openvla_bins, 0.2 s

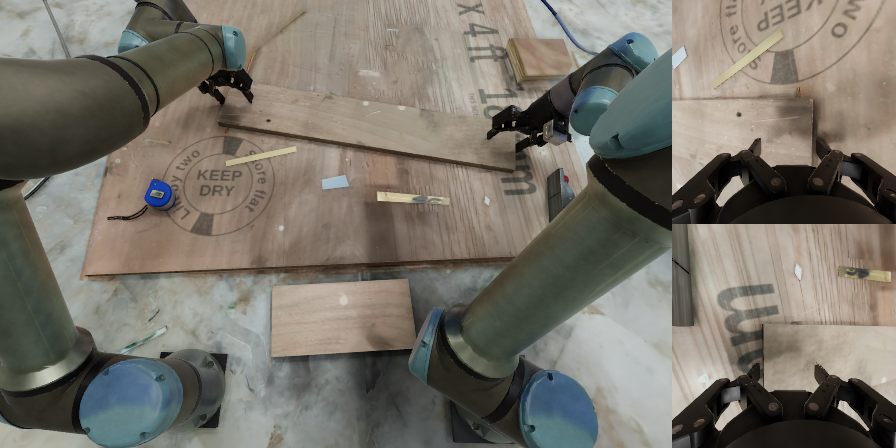R 430 -211 867, -31 29 91, -93 -28 -24, 88. L -267 -334 907, 30 40 87, -94 -5 34, 87. Camera 750, 1 -36 -93

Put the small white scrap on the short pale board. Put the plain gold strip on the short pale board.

128 126 124 128 128 128 255 128 126 121 128 128 128 255
